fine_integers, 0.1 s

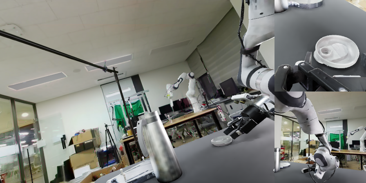R 677 47 28, 23 89 -38, 97 -25 0, 87. Camera 18 389 207, 98 -3 22, 4 -95 -32
67676,4705,2753,-17130,-13207,-11432,8720

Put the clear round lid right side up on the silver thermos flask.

68370,5533,2354,-17221,-13180,-11454,8720
